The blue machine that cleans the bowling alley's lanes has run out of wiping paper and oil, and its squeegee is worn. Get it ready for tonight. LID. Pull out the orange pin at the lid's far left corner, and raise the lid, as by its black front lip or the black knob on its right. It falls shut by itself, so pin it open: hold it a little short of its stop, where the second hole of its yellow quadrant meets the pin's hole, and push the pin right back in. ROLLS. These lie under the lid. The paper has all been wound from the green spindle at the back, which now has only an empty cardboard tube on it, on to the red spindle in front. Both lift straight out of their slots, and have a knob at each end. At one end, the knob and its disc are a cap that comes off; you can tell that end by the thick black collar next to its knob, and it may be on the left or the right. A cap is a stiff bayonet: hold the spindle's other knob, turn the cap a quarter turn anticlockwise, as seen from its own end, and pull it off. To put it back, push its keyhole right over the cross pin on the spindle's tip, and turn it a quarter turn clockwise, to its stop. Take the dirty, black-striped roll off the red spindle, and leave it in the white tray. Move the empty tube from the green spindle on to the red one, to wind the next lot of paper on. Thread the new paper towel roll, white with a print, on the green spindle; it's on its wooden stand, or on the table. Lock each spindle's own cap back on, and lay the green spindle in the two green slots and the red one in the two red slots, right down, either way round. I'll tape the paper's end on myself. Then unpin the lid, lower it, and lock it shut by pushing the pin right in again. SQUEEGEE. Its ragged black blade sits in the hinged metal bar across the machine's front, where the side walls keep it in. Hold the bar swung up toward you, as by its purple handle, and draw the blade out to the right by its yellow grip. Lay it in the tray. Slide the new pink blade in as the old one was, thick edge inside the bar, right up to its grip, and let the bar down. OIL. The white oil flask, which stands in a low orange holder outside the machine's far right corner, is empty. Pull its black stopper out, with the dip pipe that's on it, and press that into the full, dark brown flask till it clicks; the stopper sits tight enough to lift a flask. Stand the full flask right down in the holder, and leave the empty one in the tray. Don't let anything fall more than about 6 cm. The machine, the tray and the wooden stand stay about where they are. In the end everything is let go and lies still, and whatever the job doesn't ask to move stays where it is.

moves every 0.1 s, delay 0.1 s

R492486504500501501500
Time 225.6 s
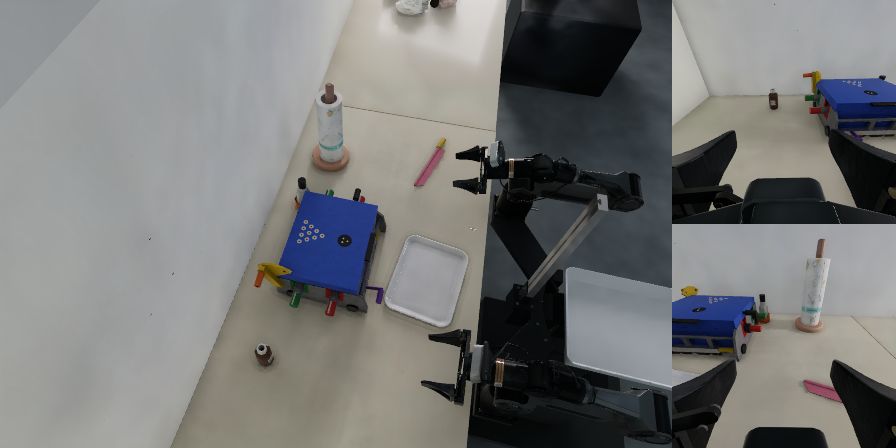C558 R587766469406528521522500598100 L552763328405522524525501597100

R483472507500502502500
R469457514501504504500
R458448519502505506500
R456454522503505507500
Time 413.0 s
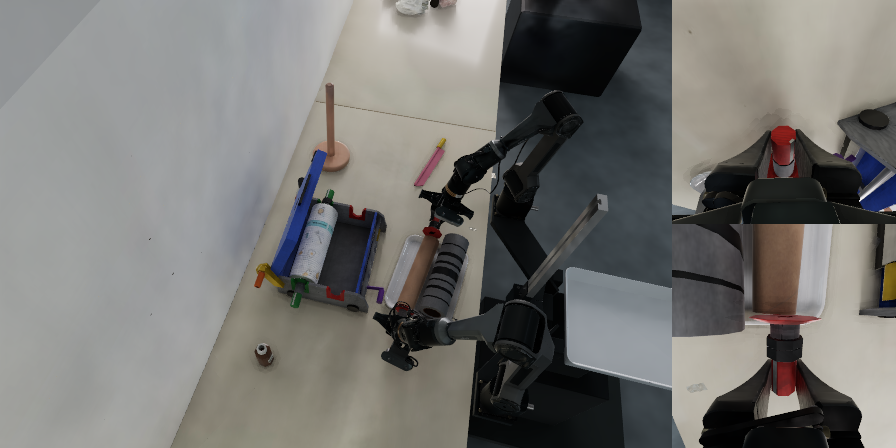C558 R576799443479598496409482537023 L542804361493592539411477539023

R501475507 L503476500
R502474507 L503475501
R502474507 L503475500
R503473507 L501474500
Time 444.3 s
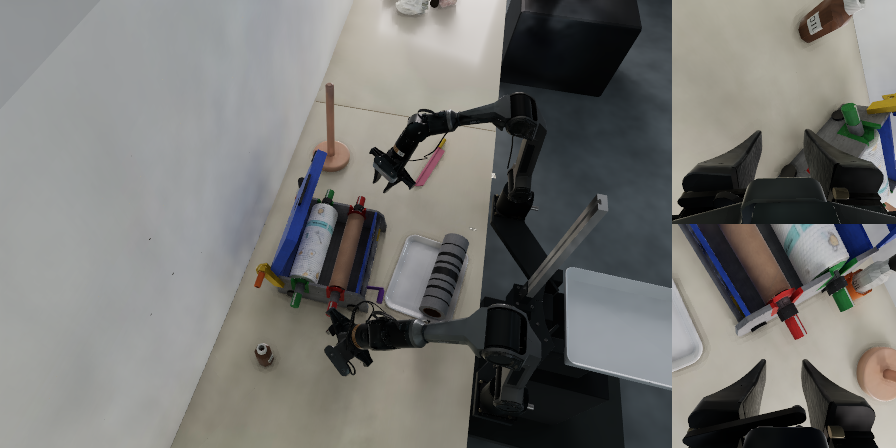C558 R534780462467593487436487576036 L500790348456586524447453570044

R508489490493521495500 L494501495483519513500
R506488489493521496500 L494502497483519513500
R504489487493521497500 L494503500484520513500
R504490486493522497500 L495504502484520513500
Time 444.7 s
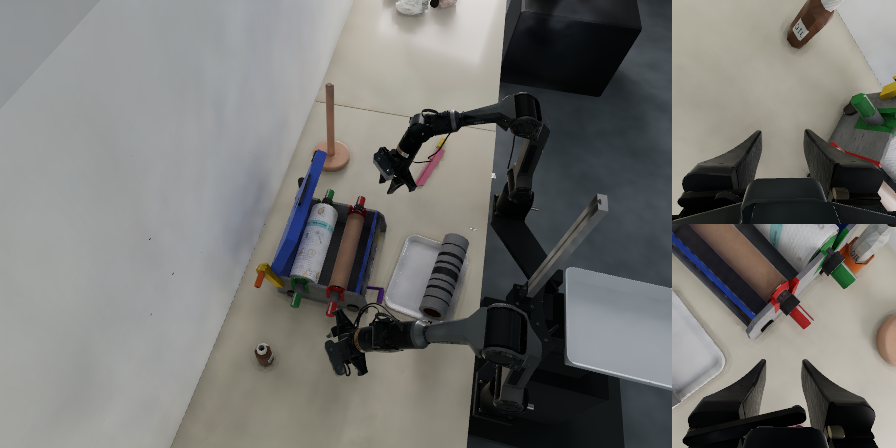C558 R537778459471595488453497588036 L499792346451585519464460584044

R504491485494522496500 L497506503484521512500
R504492485494522496500 L498507504484521512500
R504493484494522496500 L500507505485521512500
R504493484494522497500 L501506507486521512500
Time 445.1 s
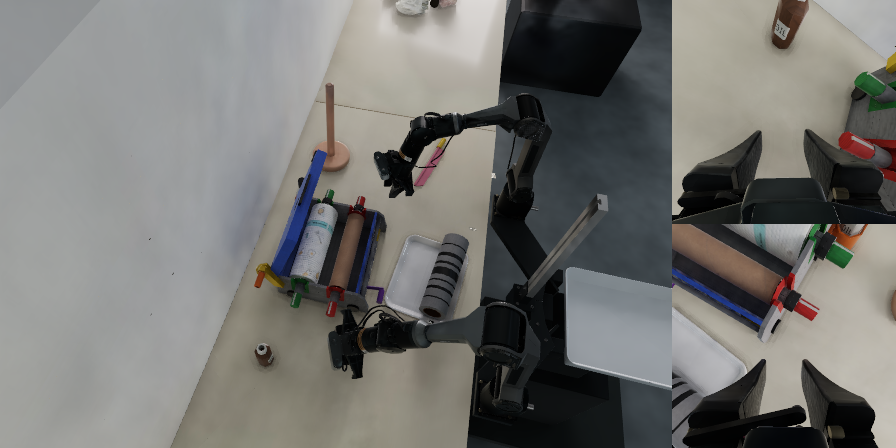C558 R539777455475596489477505597036 L499795346446583516486472595044

R504494484493522497500 L502504507487522512500
R504495484493522497500 L503502507487522513500
R505497485493522496500 L506500507487523513500
R506498485494522496500 L508499508488523513500
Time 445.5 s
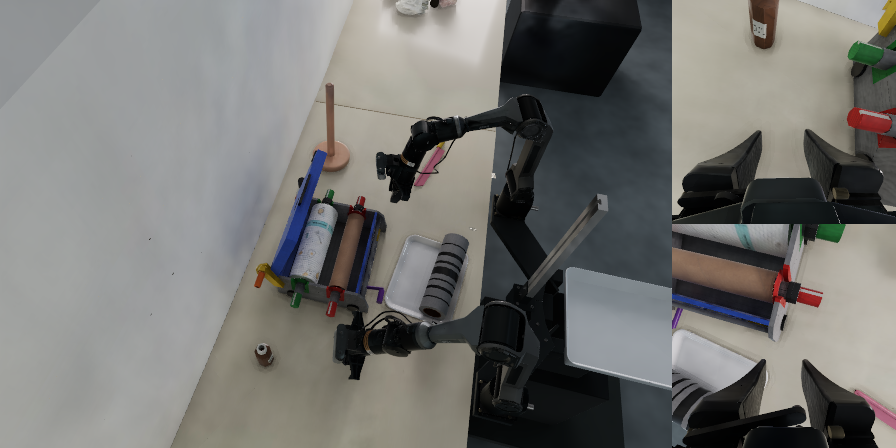C558 R542777451478597488503513599036 L501797346442579517509486599044

R507499486494522496500 L509496508489523514500
R508499487494522496500 L510493508490523514500
R509501488493522496500 L512491510491523515500
R511502489493521495500 L514489511492523515500
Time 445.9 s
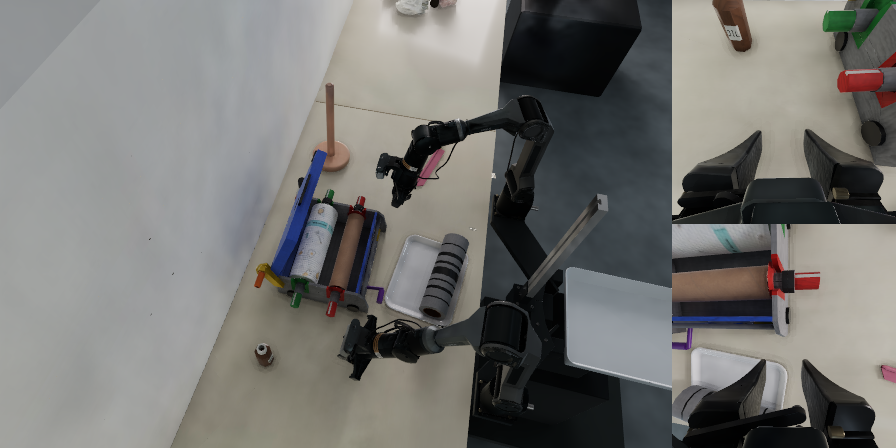C558 R544778447481597488529518594036 L506799347438576522533500594044

R511503489494521495500 L517488512493524515500
R510504489493522495500 L518488513493524514500
R510504490493522495500 L520487514494524514500
R509504491493522495500 L521487514494524514500
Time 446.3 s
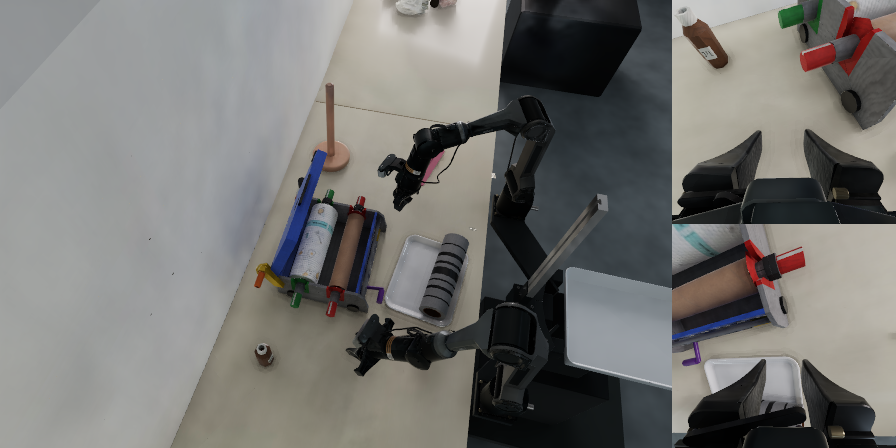C558 R548779445484598487555520581036 L514798349436570533557514581044

R508504491493522495500 L522487515495524514500
R506504490493522495500 L523488517496524514500
R505504490493522495500 L523488519496524513500
R504504491493523496500 L523488520496524513500
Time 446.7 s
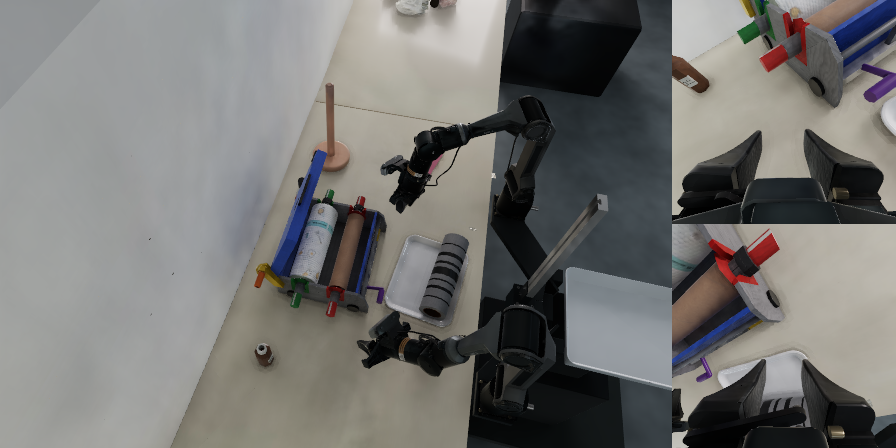C558 R550781444486598485575520563036 L522796353438565544573526563044

R503505491493523495500 L522488521496524513500
R501506491493523495500 L522489522496525513500
R498505491493523496500 L519491523496525513500
R497506490493522496500 L518492524495524513500
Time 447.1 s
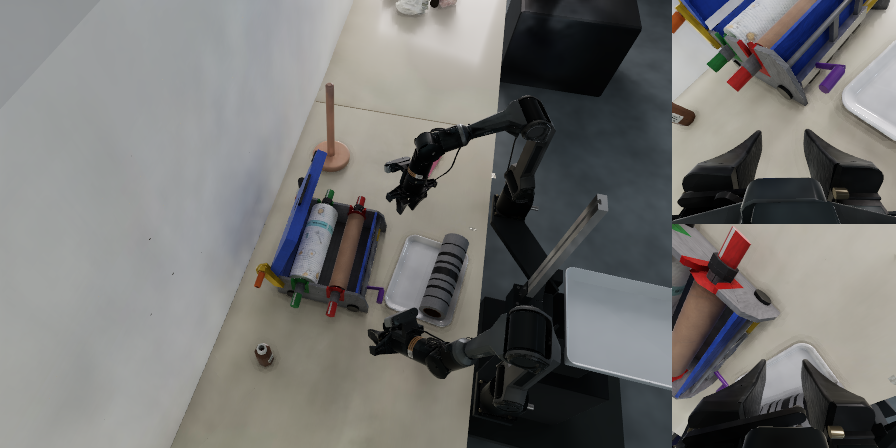C558 R551782443487598483588519543036 L529795358443562554582536544044

R495506490493523496500 L515493524495524513500
R493506490493523496500 L513495524495524512500
R491506490493523496500 L510496526495524512500
R488504489493523497500 L508497528494524512500
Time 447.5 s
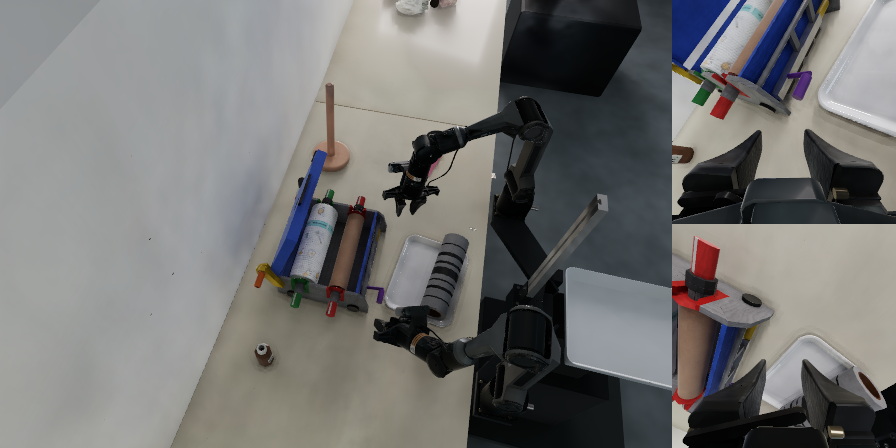C558 R551784441489597480598514515036 L534795364452560564585549518044

R489502490495515499500 L503496522497517510500
R489501491496514499500 L501497520497515509500
R490502491496513499500 L501499518497514508500
R490502491496513499500 L500499519497514508500
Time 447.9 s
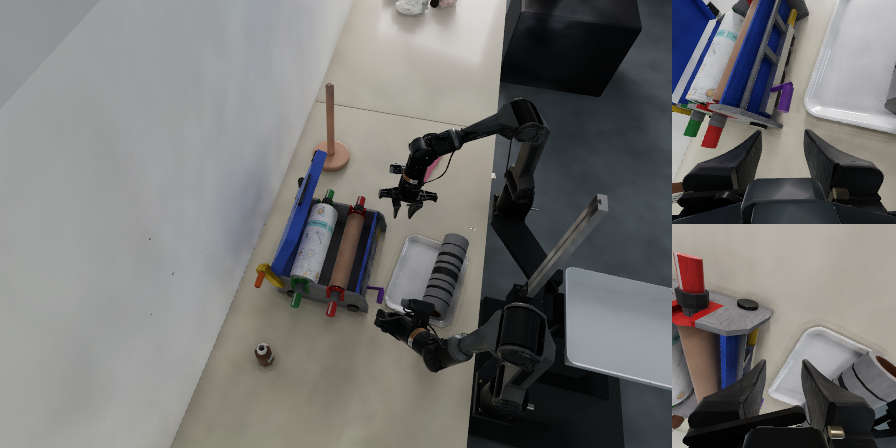C558 R549785439489597479599511499036 L535795368457560567583556502044

R492501492497510500500 L500498515498511506500
R492501493497508500500 L500498514499510506500
R491501493497508500500 L500499514499510506500
R491501492497509500500 L501499515498511506500
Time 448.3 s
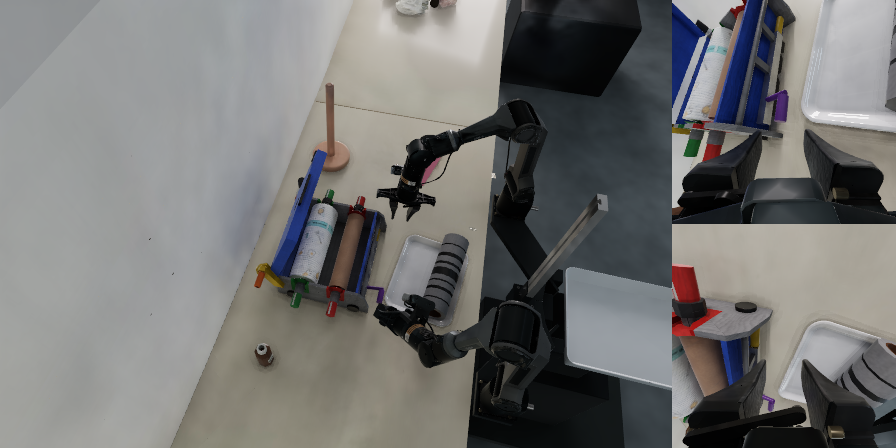C558 R548785438489597478599508486036 L535796371461561569579561491044

R491501492497509500500 L500498515498511506500
R493501493497507501500 L500497513499509505500
R494500494497504501500 L500498509500506504500
R495500494498502502500 L500499507500504502500
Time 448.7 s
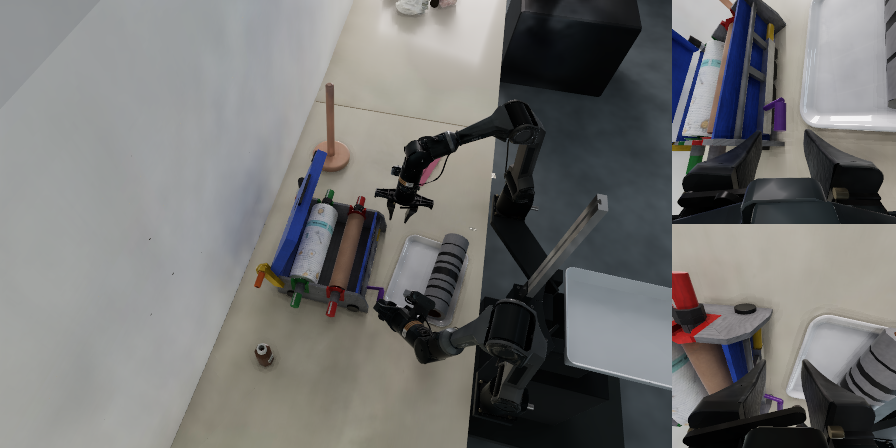C558 R547786437489597477597507479036 L535796374464560571575564484044

R496500495 L500498506501503502500
R495500496 L500497506
R496500496 L500497506
R497500496 L500497506
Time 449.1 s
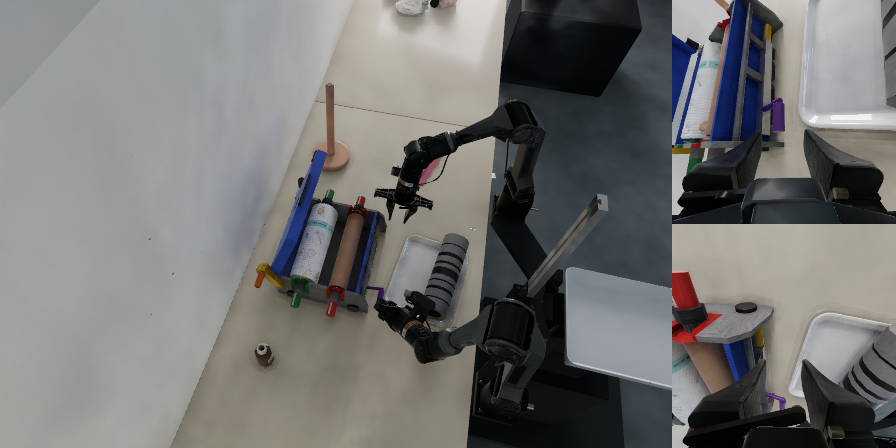C558 R546786437488596477597507477036 L535797374465561571574565482044

R498500497 L499496505
L499496504
L500497503
L500499501
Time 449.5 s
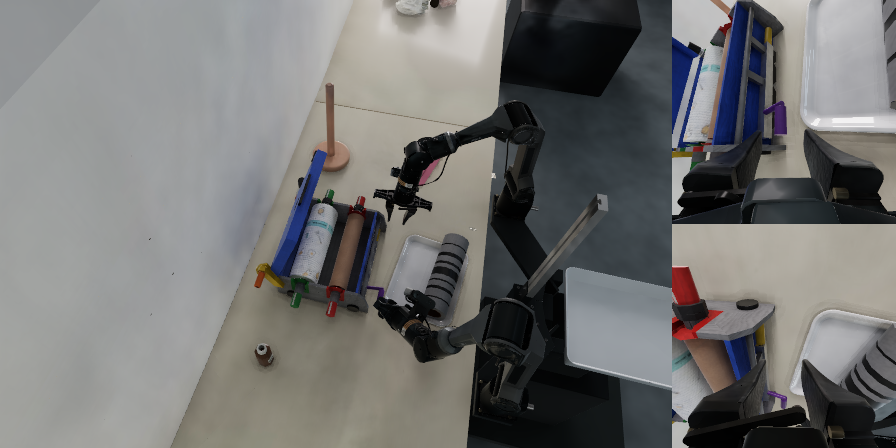C558 R546786436487596476597508477036 L535796375465560572573565482044

hold
hold
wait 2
L496505508
L492510517
